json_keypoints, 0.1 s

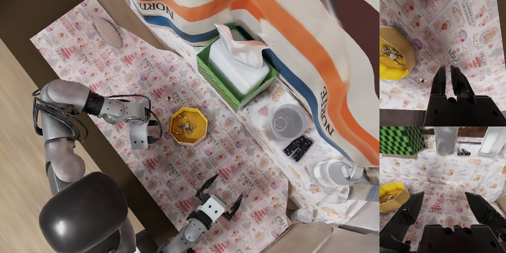R 304 -125 122, 94 21 -28, 21 -98 0, 82. L 218 188 51, 1 1 -100, -83 56 0, 11. Camera 214 -62 1072, 11 15 -98, 80 -60 0
{"right": {"points": [191.2, -149.9, 155.1, 292.9, -75.4, 122.0, 314.8, -174.8, 122.0]}, "left": {"points": [216.9, 186.4, 171.4, 205.0, 196.2, 51.5, 230.4, 178.9, 51.5]}}

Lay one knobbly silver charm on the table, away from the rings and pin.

{"right": {"points": [191.2, -150.0, 155.1, 292.9, -75.5, 122.0, 314.8, -174.9, 121.9]}, "left": {"points": [215.9, 184.2, 182.0, 202.9, 193.0, 62.1, 227.9, 176.0, 61.9]}}
